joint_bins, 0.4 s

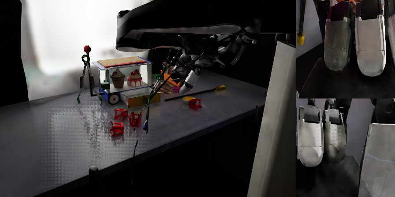R joints -41 -15 31 11 -19 96, 369 -223 212, 97 26 -1, 1 -1 100, 27, tips 41 96 68, 43 43 73, 27 74 5, 41 73 -7, 56 69 -19. L joints 23 -105 54 88 65 4, 360 -84 71, -7 -5 -100, 78 -63 -2, 40, tips 34 -105 75, 36 -40 78, 19 -74 13, 33 -75 -3, 47 -74 -14. Camera -288 583 412, 73 -56 -38, -61 -79 0

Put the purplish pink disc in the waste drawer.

128 128 128 128 128 128 61 128 128 128 128 128 128 128 128 128 128 128 128 128 128 128 116 157 125 122 57 170 0 128 128 128 128 128 128 128 128 128 128 128 128 128 128 128
